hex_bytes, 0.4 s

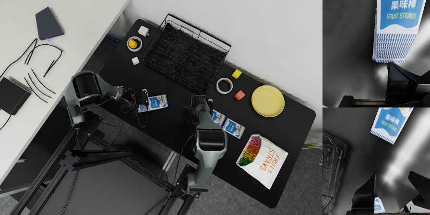R 156 1023 190, 0 100 -1, -9 -1 -100, 84. L -148 1063 236, 8 100 2, 16 0 -99, 0. Camera 1081, 0 98 21, 100 0 0

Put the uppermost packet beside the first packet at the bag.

5976597E680681E6832887FF807800800800800FFF
